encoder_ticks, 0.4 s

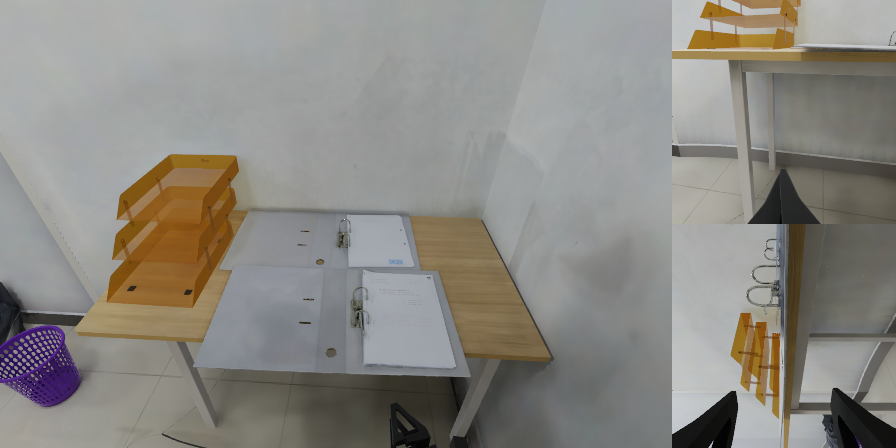R joints 23 0 12 100 -84 -5 13, 481 -54 3, 95 30 0, 0 -1 -100, 57. L joints -35 5 12 -93 14 -34 6, 362 381 -64, 99 14 7, 14 -99 0, 0. Torso joints -362. Base. Head 0 36. Camera 151 60 712, 82 1 -57, 1 -100 -1
2313,2045,2187,3184,1097,1992,2198,57,1651,2105,2186,992,2203,1656,2118,0,-362,0,0,2048,2048,2452

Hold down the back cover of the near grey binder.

2313,2045,2187,3185,1097,1992,2198,57,1651,2105,2186,992,2203,1656,2118,0,-362,7,7,2023,2048,2452
